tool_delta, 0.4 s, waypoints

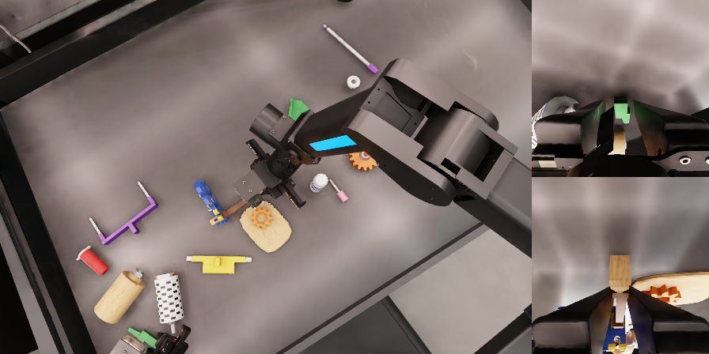R -15 744 119, -39 86 -32, 60 -2 -80, 13. L -232 753 -204, -44 85 30, -56 0 -83, 33. Camera 767, -1 98 19, 100 1 0

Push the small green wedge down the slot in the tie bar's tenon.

R500500500500500500487 L502500500500500500467
